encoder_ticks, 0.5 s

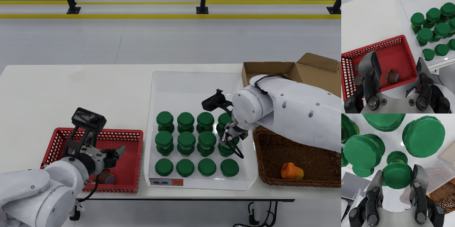R joints 7 -65 -24 -67 11 7 58, 533 -153 100, 14 9 -99, 56 -83 0, 60. L joints -15 -24 36 -128 -4 40 -4, 454 192 206, 77 -26 -58, -34 -94 -4, 76. Camera 153 18 773, 57 2 -82, 1 -100 -2
2124,1309,1770,1280,2174,2130,2711,60,1876,1772,2461,596,2005,2499,2004,76

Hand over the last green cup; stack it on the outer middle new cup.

2111,1304,1767,1290,2171,2126,2700,49,1887,1810,2440,597,2010,2495,1967,77
